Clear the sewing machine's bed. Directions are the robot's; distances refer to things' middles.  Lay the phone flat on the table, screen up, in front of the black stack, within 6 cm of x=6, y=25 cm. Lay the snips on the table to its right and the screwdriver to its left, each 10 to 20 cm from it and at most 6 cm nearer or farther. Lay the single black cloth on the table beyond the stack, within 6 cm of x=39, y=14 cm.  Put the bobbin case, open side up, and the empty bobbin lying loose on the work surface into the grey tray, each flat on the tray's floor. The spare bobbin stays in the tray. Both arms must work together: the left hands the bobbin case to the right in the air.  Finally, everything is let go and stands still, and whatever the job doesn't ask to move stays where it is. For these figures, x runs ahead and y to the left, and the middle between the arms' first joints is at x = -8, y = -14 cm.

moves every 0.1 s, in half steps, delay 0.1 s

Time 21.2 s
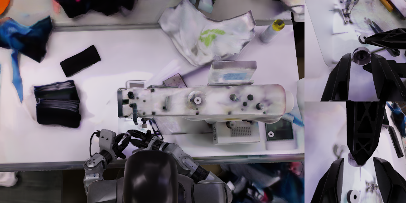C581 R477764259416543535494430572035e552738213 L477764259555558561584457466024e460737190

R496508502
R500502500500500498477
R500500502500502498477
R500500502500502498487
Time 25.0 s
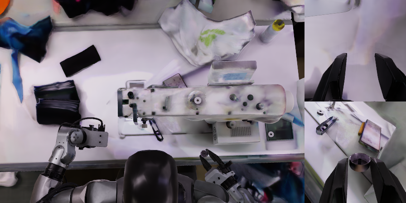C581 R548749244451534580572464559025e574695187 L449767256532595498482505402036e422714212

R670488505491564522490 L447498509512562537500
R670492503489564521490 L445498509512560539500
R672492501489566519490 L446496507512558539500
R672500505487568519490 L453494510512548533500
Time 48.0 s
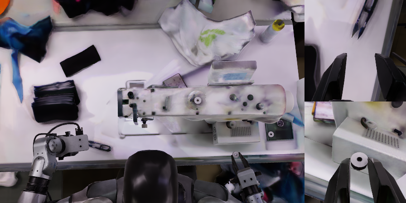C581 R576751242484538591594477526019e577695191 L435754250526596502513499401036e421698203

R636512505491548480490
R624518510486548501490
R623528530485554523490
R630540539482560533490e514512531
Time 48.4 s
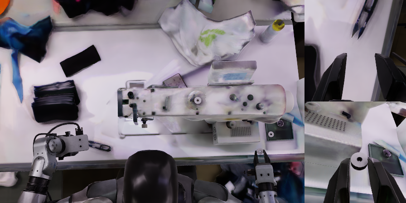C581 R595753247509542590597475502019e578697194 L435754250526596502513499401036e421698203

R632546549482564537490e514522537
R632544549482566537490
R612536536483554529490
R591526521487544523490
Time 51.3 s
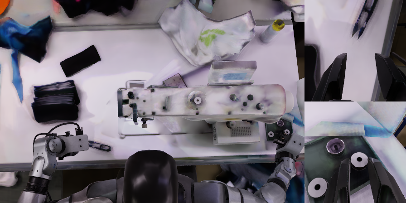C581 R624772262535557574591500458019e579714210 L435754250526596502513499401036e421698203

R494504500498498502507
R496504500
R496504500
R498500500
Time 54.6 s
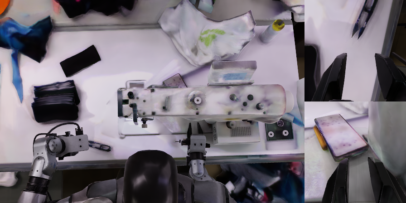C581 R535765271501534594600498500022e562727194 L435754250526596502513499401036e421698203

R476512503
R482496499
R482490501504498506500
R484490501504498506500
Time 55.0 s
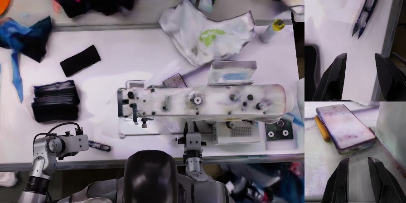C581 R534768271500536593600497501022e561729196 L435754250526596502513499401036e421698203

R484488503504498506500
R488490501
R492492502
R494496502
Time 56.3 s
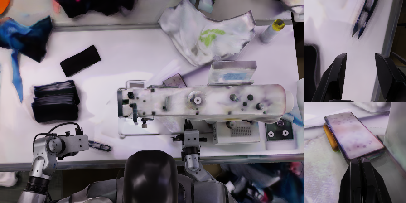C581 R531766276493533594600499508000e561731199 L435754250526596502513499401036e421698203

R509520524
R511524511
R504520500
R492512500
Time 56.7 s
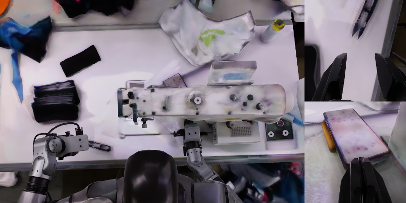C581 R531769279491535593599499510000e561732202 L435754250526596502513499401036e421698203

R480508497
R470506494
R470502494
R472500495
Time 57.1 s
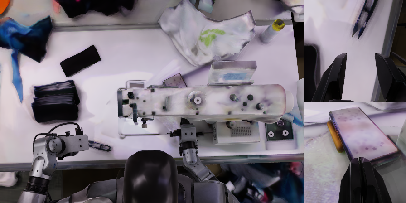C581 R526770278491534594600500510000e558733202 L435754250526596502513499401036e421698203

R482488493
R492480492
R513482487502502500540
R525490481504504500540
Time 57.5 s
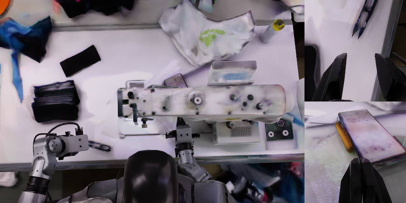C581 R524768277491535593599499510005e558733202 L435754250526596502513499401036e421698203

R535496480506506500540e504484470
R537494482508506500540e502486470
R527498489506504498539
R514496499504502498524
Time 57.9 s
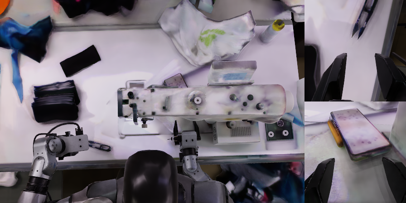C581 R529767273494532594600500507074e558731197 L435754250526596502513499401036e421698203

R506498502502502498508
R506500500
R506500500
R504502500
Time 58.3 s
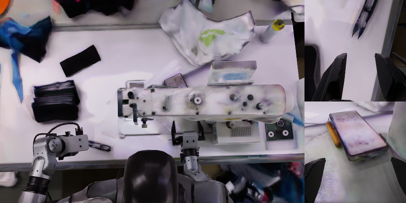C581 R529767273494531595600499507081e558731197 L435754250526596502513499401036e421698203

R504502500
hold
hold
hold
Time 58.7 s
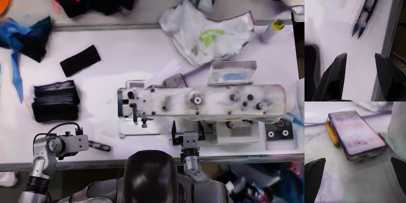C581 R530767273494532595600499506081e558731197 L435754250526596502513499401036e421698203

R502500506498500500460
R503502512498500500460
R503504516496500502460
R505502518496502502460
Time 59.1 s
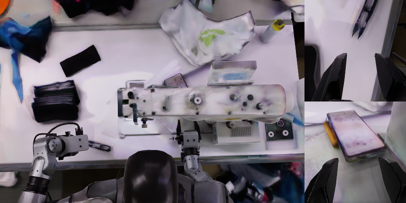C581 R530767275495532595600498506037e559731198 L435754250526596502513499401036e421698203

R505504516494502502464
R505502518494502502480
R503502518
R503502518496502500500
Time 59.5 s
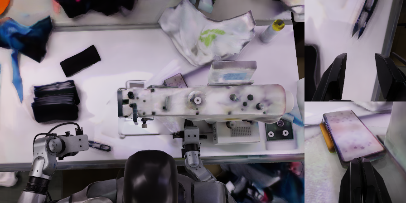C581 R531768277496534594600499505000e559732199 L435754250526596502513499401036e421698203

R503508514
R503514512496502500500
R504518506
R502520504
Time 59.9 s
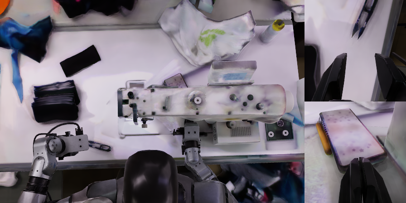C581 R532769279496536593600498505000e558733201 L435754250526596502513499401036e421698203

R488514499
R476510497498496502500
R466504494498494500500
R462504494498492500500
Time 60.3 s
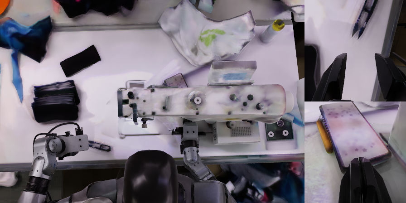C581 R530771279496536593600499505000e557734202 L435754250526596502513499401036e421698203

R464500494498494500500
R468494496500494500500
R478484493
R486476493
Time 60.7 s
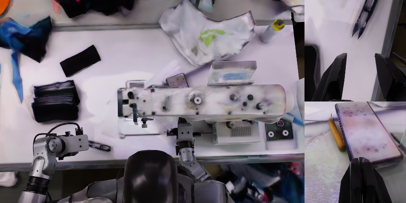C581 R525770279493536593600499508000e556734202 L435754250526596502513499401036e421698203

R501480488502498500540
R513488485504498500540
R519492483506498502540
R521492485508498502540
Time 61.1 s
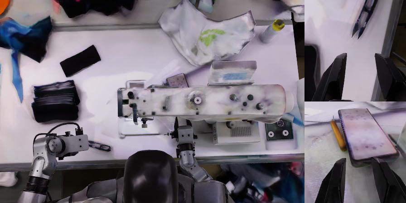C581 R526769276493536593600499508037e557733200 L435754250526596502513499401036e421698203

R523492487508498502539
R525494485506498500524
R516496493504498500509e501492484
R506496498e495498490
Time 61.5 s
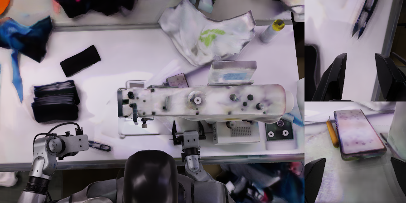C581 R530768273491532594600499510081e559730197 L435754250526596502513499401036e421698203

hold
hold
hold
hold
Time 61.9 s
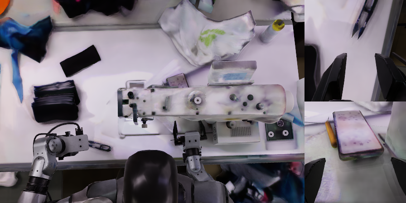C581 R531767273491532594600499509081e559730196 L435754250526596502513499401036e421698203

R501508510500504500500
R503516522500506500500
R507524528500508500500
R511526529498508500500
R507520526498506500500
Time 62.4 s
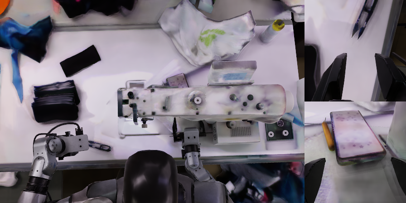C581 R531770277495531595600499506081e557733199 L435754250526596502513499401036e421698203

R505516528
R501512526
R501512526
R499510516
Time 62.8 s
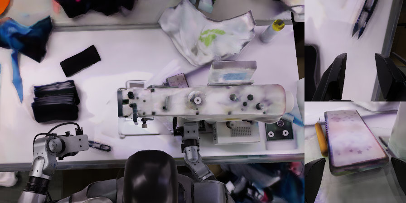C581 R531772282495531595600498505081e555735203 L435754250526596502513499401036e421698203

R502506508
R502504502500502502469
R500502502500502502469
R502500502500502502473
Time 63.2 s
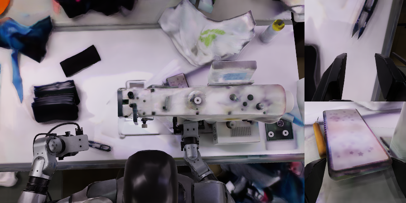C581 R531772283496531595600499505078e555736204 L435754250526596502513499401036e421698203

R502500502500502500473
R500500502500502502473
hold
hold
hold
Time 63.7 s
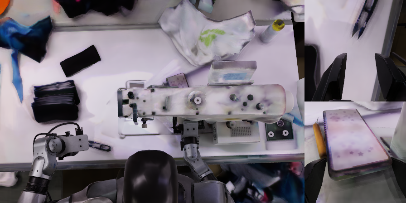C581 R531772283496531595600499505078e555736204 L435754250526596502513499401036e421698203

hold
R495500490500488500490
R489500477500478500490
R484498467500468500490
R480496463500466500490
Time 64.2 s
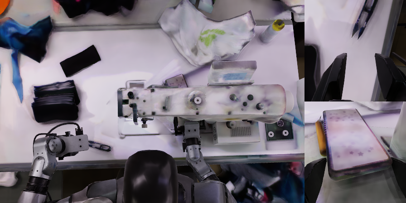C581 R531772281490531594599498511078e557734203 L435754250526596502513499401036e421698203

R476496461500462502490
R476496461500462502490
R478496461500464502490
R482496463500466502490
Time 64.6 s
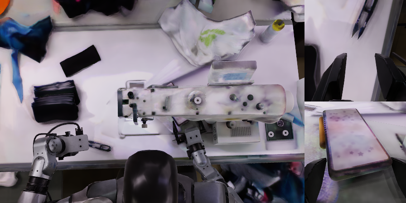C581 R528772274467532589594498535078e563730201 L435754250526596502513499401036e421698203

R492480468500478502490
R501466472502488502490
R494454464504494504490
R484448459508494506490
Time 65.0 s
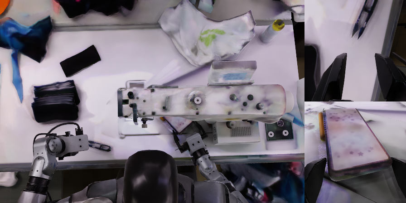C581 R527770267458535584589500545078e567725198 L435754250526596502513499401036e421698203

R476452459510490504490
R472462459508486502490e500478468
R477474473506488502490e497488478
R488480491508494502490
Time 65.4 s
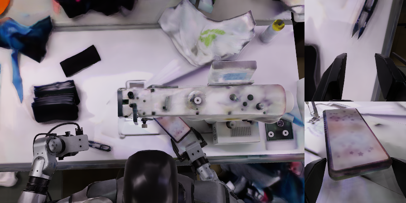C581 R524766259453534582587501549078e568721194 L435754250526596502513499401036e421698203

R496484504508498502490
R496486504506498502490
R498488502
R498490502
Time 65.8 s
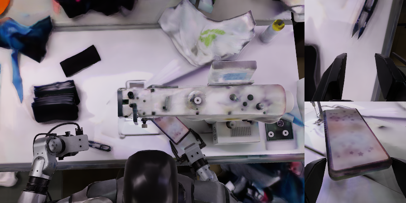C581 R524765259453533582587500550078e567721193 L435754250526596502513499401036e421698203

R498490502
R498494500
R498496500
hold
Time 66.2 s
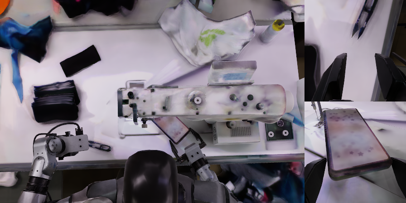C581 R523764260452531582587500550078e567721193 L435754250526596502513499401036e421698203

hold
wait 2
R489500477496482498490
R476500457492464498490
R461500440488444495490
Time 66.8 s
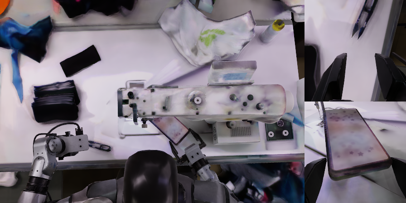C581 R523764258448533579583499555078e569720193 L435754250526596502513499401036e421698203

R449498433488438497490
R453500446488444497490 L524502501500504502540
R458502460488456497490 L548506500500508502540
R445504475494468500490 L584510498500516504532
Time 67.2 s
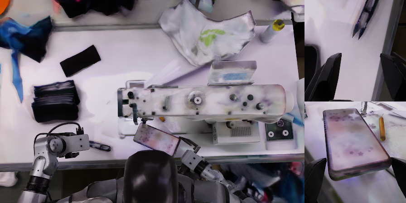C581 R516764248426538555560501580078e574716198 L436755250525597502512499401060e421697205

R429504480498476504490 L606514497498518504512
R396504495502474506490 L596512493498516502500
R372504504502470506490 L575514486494510502500
R359508509502468504490e426588544 L541512484494502500500
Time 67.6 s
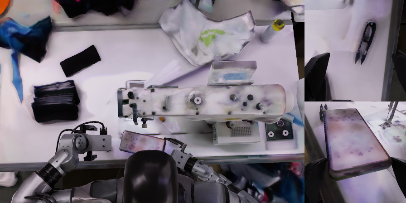C581 R498763248415534541543500590078e569724203 L453756252522598501500501400081e420692216

R360510505500468502490e413580552 L519506487
R390514502498474500490 L504504490496496498500
R416514498498478498490 L502502496
R454514494496488500490 L502502496
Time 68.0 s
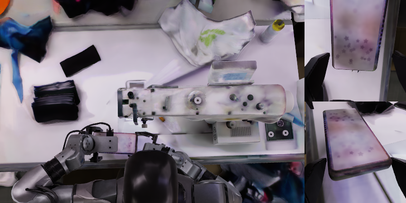C581 R479763251410532529530499595078e558735211 L455757250521598499500499400081e420690220

R478508493496494500490
R490502494
R490494496
R490494496
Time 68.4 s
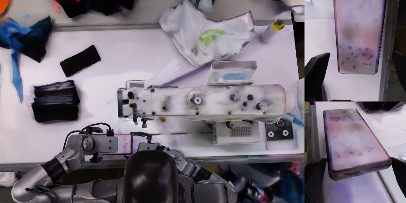C581 R476765250409534525527500596078e555737213 L455757250522598498500498400081e420690220

R490492497
R492494498
R496496498
R496496498
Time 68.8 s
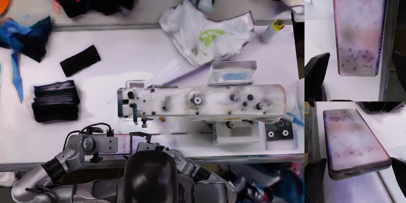C581 R475765250409533525526500597078e555737213 L456757250522598498500498400081e420690220

R498496500
hold
hold
hold
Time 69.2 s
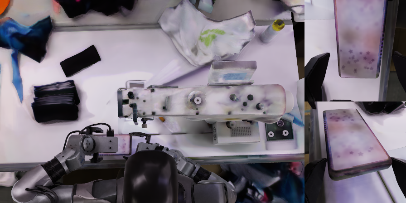C581 R475765250409533525526500597078e555737213 L456757250522598498500498400081e420690220

hold
L504510500501500490500
L508522500501500482500
L508532502501500476500
L508534502501502476500
L506530500501502484500
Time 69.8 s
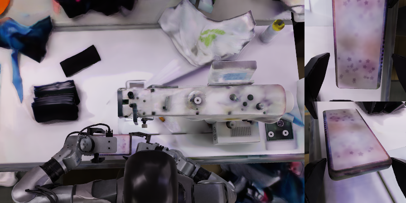C581 R475764250409533525526500597078e555737213 L458761250533595498500498400081e420690220

L504526498498500492500
L504524496
L504526496
L504516500
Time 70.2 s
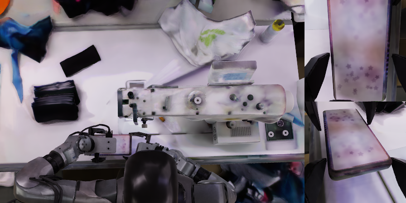C581 R475765249409533524525501597078e555737213 L458766249536593497498498400081e423686227

L504504506
L502498508504498498469
L500500504502500500469
L498500502502500500476
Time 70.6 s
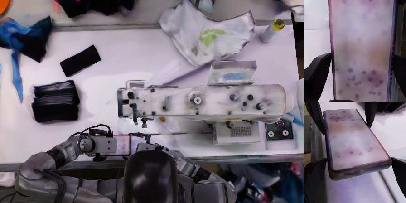C581 R475765249409533523525501597078e555737213 L458767249537593498499498400075e424685230

L498500502500500500476e496504494
L498500502500500500476
hold
hold
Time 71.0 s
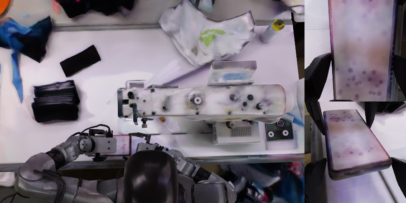C581 R475764249408533524525501597078e555737213 L458767249537593498499498400075e424685230

hold
hold
hold
R500502500500500500514
R500502500500500500505
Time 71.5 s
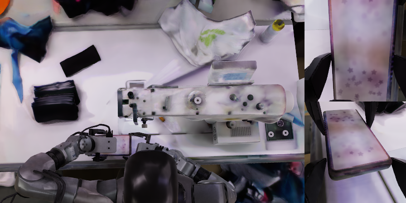C581 R475764249408533524525500597078e555737213 L458767250537593498499498400075e424685229

hold
R504510498
R504510498 L504498498
R504508498 L504498498
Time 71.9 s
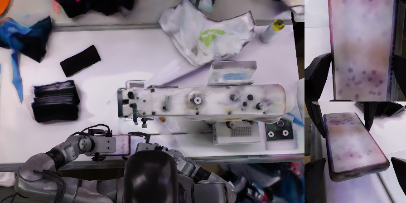C581 R475763250408531524525500597081e555737213 L458767250536593498500498400075e424686229

R528506493
R553504487
R567498487 L476498499500496500490
R560486493502502504500 L450494499500490500490
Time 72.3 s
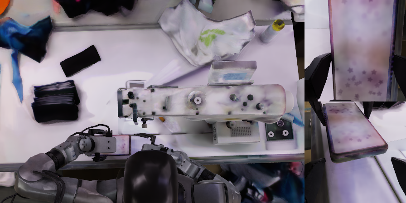C581 R481766248409534524526500597081e559735211 L458767250537593499500499400075e423687227

R562484509502516500500 L408500497500484502490
R565486519502532496500 L378508490498482506490
R572486538503546490500 L356506495498484508490
R580488550505554488500 L350502502502484506490
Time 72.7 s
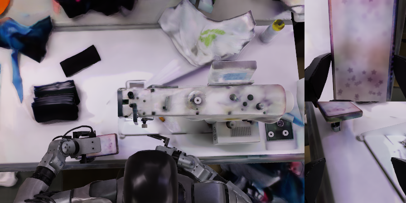C581 R494764249415536538540499592081e565729205 L441767249539592503514498401075e420696211

R567494551504546490460 L350504500502482504490
R552500547506534492460 L350506494500478502490
R549516565514530495463 L373510486496478500490
R554528581520532495482e474526507 L393512481494480500490
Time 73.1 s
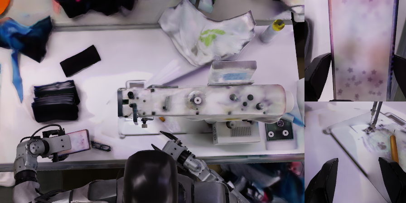C581 R504764259428538558561493579038e566728201 L416767252537592511524502403075e420703211

R550534581520530497493e469530512 L431526473490488499490
R543532566518524495500 L453536476492494504490
R528522537510512495500 L475538471488498503490
R515512515504506496500 L483532477492498506490
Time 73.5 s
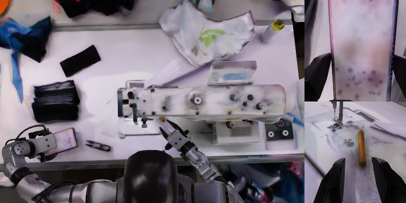C581 R509769270438532571571485569032e562731203 L409772251539591512528501404075e421712216

R508504502 L487516483494498506490
R506502502 L489506487496498504490
R504500500 L490500494498498502514
R504500500 L490500494498496502507
